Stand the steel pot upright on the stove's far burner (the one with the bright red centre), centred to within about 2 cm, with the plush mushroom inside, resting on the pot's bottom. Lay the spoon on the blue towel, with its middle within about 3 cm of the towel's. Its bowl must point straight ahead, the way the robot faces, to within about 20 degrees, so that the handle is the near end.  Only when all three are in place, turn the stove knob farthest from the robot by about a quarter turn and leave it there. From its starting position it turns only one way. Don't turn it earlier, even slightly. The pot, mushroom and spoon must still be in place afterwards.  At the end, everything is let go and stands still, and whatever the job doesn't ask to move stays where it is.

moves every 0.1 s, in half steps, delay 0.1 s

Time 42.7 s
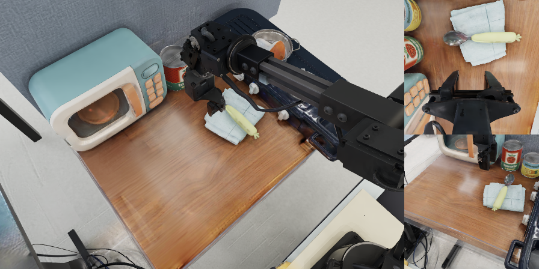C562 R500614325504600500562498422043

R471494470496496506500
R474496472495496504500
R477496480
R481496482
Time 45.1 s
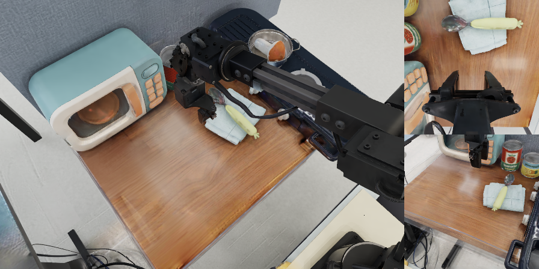C562 R496614321501600499563498423043

done
